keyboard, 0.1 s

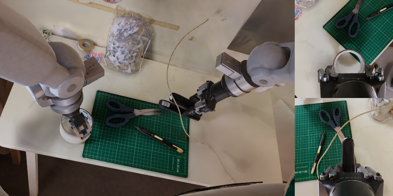R 337 785 499, -33 94 8, 23 0 97, 31. L 25 777 396, 19 97 15, 62 0 -78, 79. Camera 846, 23 81 54, 96 -27 0

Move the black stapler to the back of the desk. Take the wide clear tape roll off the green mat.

R> d11 w12 q1 x31 L> a9 f1 w1 e1 x10
